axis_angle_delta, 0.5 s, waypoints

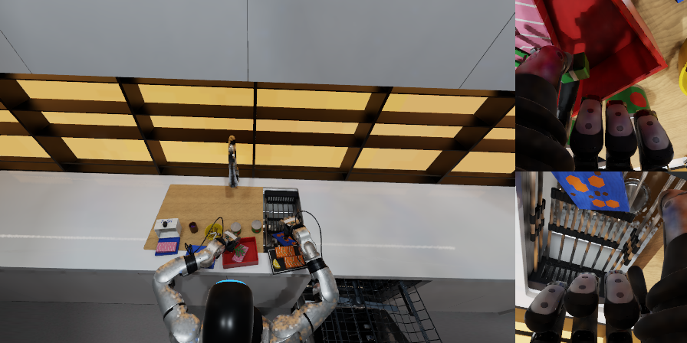R 391 -183 117, -4 17 -99, -98 -17 1, 53, tips -10 -63 143, -10 -130 145, 3 -82 91, 19 -84 92, 32 -91 84. L 342 47 48, -19 -12 -97, 91 -39 -12, 10, tips 0 90 135, 0 115 137, 6 89 85, 19 95 84, 32 100 78. Camera -66 -42 963, 71 -1 -71, 1 -100 3

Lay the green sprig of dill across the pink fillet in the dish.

right rotation: 0.18 0.06 -0.98 0.2; gripper: 5.4; thumb: 0.0 0.0 0.0; index: 0.0 0.0 0.0; little: 0.0 0.0 0.0
left position: 0.3 -0.2 -1.3; rotation: 0.11 -0.97 -0.20 1.4; gripper: 0.0; index: 0.0 0.0 0.0; ring: 0.0 0.0 0.0
